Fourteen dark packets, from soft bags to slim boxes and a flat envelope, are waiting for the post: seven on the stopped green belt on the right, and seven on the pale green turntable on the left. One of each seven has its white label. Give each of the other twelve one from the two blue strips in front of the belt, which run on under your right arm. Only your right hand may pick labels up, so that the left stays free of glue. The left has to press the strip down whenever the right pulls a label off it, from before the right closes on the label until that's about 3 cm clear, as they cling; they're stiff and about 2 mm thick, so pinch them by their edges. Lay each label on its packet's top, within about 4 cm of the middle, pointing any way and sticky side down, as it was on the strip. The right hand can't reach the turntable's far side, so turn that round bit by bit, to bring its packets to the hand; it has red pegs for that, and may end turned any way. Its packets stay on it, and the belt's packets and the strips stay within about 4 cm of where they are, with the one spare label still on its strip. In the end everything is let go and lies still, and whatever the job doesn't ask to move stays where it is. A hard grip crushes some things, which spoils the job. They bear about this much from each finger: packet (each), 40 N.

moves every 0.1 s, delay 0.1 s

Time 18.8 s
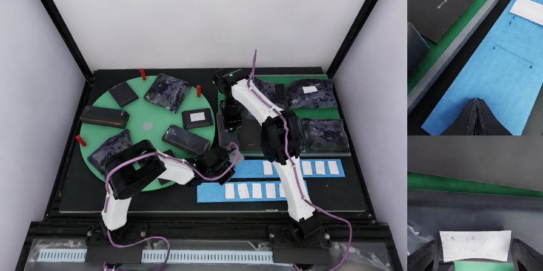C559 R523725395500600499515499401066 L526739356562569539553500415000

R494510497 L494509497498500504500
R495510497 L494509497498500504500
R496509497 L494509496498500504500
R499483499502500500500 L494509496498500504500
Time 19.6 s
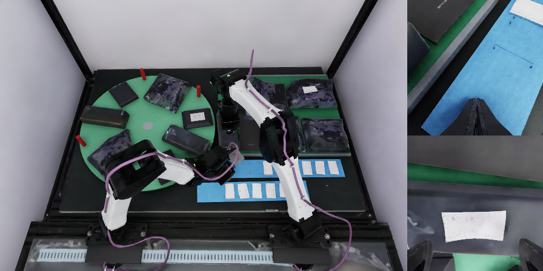C559 R521724395499600500515500401073 L526739356562569539553500415000

R533450482504501502500 L494509496498500504500
R538469484502502500500 L494509497498500504500
R545485477 L494509497498500504500
R547485478501501500500 L494509497498500504500
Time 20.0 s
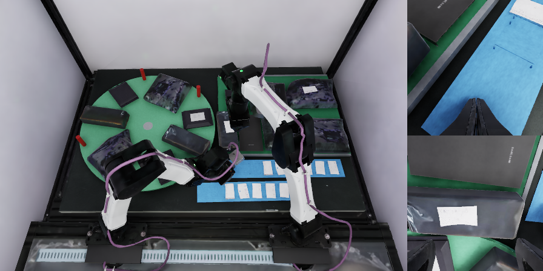C559 R529711388498600501512501401068 L526739356562569539553500415000

R545480480504501501500 L494509496498500504500
R532477490506500502500 L494509497498500504500
R528479487506500502500 L494509496498500504500
R528484482504499501500 L494509497498500504500
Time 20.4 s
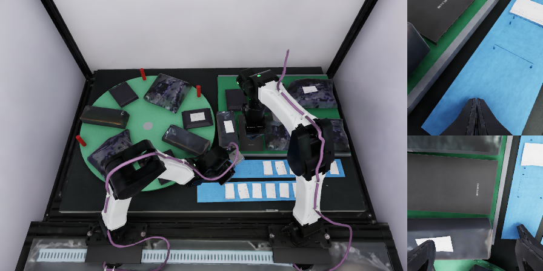C559 R541710380500600499508499400068 L526739356562569539553500415000

R534488471502500500500 L494509496498500504500
R527485480503500501500 L494509497498500504500
R523485479505500501500 L494509497498500504500
R520489475504500501500 L494509497498500504500
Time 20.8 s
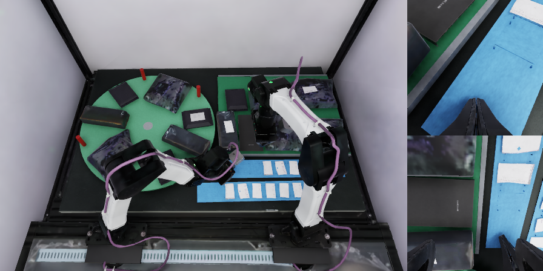C559 R549709372500600497506497400067 L526739356562569539553500415000

R523494465 L494509496498500504500
R522503468503501500500 L495509496498500504500
R519512474504502501500 L495509496498500504500
R515518481504501501500 L494509497498500504500
